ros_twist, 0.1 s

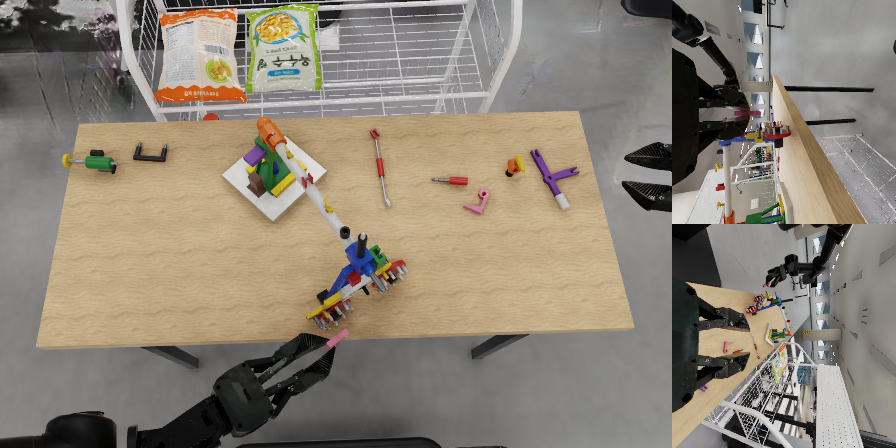R 473 -402 240, 33 91 -24, 94 -34 0, 37. L 271 19 104, 51 -81 -29, 85 53 3, 7. Camera 157 10 846, 38 -2 -92, -3 -100 0

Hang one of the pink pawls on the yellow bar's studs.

right_twist: {linear: {x: 0.000, y: 0.000, z: 0.000}, angular: {x: 0.00, y: 0.00, z: 0.00}}
right_gripper: {position: 0.038}
left_twist: {linear: {x: 0.016, y: 0.007, z: -0.007}, angular: {x: -0.02, y: -0.01, z: -0.03}}
left_gripper: {position: 0.000}
